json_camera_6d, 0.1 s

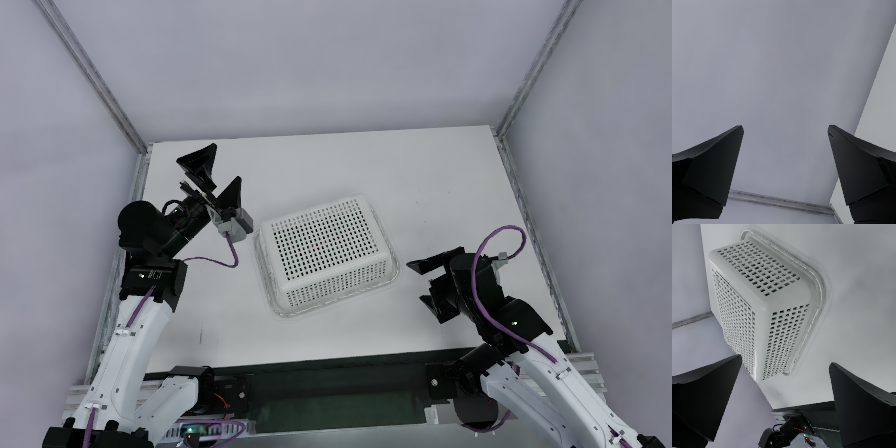R 189 126 849, -24 -24 94, 37 87 31, 91. L -205 -108 712, 64 -72 29, 32 58 75, 89. Camera 959, 0 -48 -88
{"right": {"position": [0.189, 0.126, 0.849], "rotation": [0.897, -0.426, 0.118, 0.374, 0.874, 0.311], "gripper": 0.091}, "left": {"position": [-0.205, -0.108, 0.712], "rotation": [0.704, 0.386, -0.596, 0.318, 0.579, 0.751], "gripper": 0.089}}

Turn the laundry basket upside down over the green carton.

{"done": true}
